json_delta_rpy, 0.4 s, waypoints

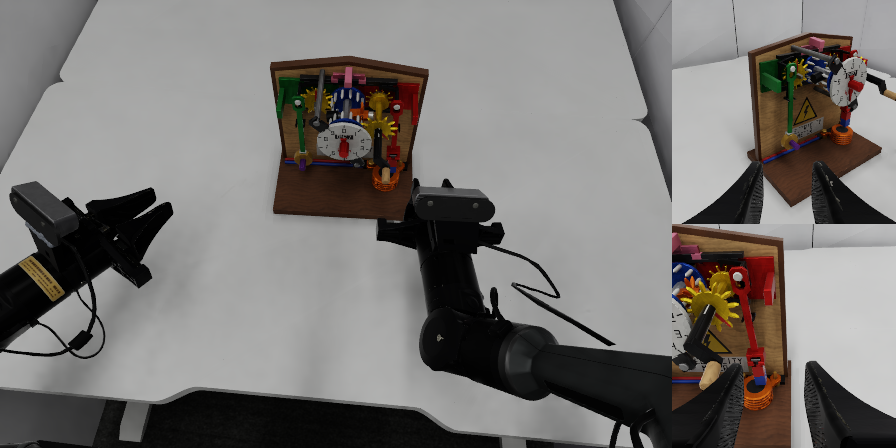R 368 -127 197, 97 10 -24, 9 -99 -6, 31. L 296 203 220, 82 -54 -17, -55 -84 0, 24. Camera 16 -43 702, 50 5 -87, 10 -99 0

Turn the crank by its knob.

{"right": {"position": {"x": -14.7, "y": -68.5, "z": 51.3}, "rotation": {"roll": 2.3, "pitch": -10.4, "yaw": 9.0}, "grip": 0.32}, "left": {"rotation": {"roll": 0.0, "pitch": 0.1, "yaw": -0.1}, "grip": 0.26}}
